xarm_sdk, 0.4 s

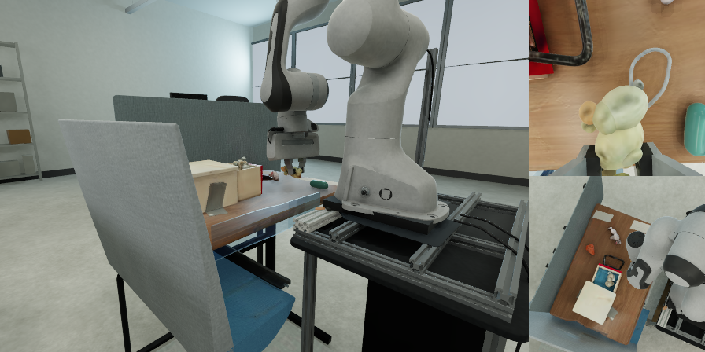R 244 -60 71, -17 5 -98, -6 -100 -4, 25. Camera -238 576 229, 68 -70 -22, -72 -70 0
arm.set_servo_cartesian([244.2, -59.5, 70.7, -177.8, 9.8, -3.1])
arm.set_gripper_position(269)

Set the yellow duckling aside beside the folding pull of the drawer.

arm.set_servo_cartesian([242.5, -58.3, 28.6, -179.2, 5.5, -2.8])
arm.set_gripper_position(246)
